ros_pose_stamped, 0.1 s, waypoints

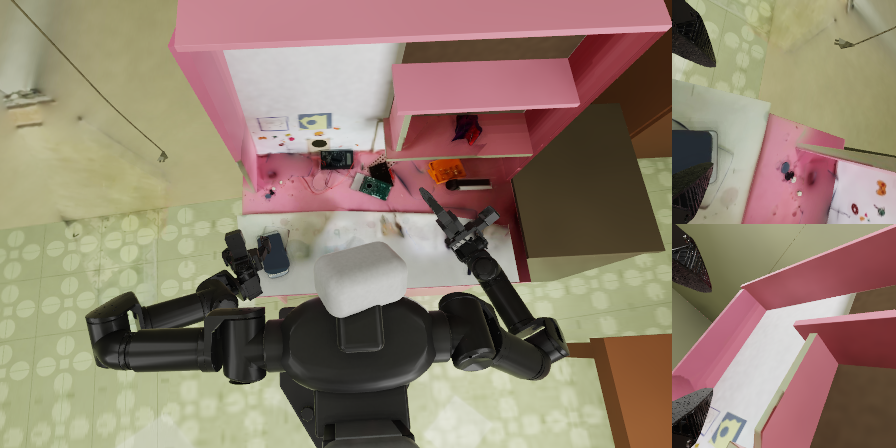R 403 -232 290, 60 62 50, 64 1 -77, 92. L 337 315 95, 68 18 -71, 26 -97 0, 92. Camera -10 46 1345, 30 -2 -95, -6 -100 0
right_pose: {position: {x: 0.4034, y: -0.2317, z: 0.2898}, orientation: {x: -0.494, y: 0.074, z: -0.503, w: 0.706}}
right_gripper: {position: 0.0924}
left_pose: {position: {x: 0.3369, y: 0.3145, z: 0.0953}, orientation: {x: -0.918, y: -0.122, z: -0.375, w: 0.047}}
left_gripper: {position: 0.0919}

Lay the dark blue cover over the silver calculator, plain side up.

finished: true
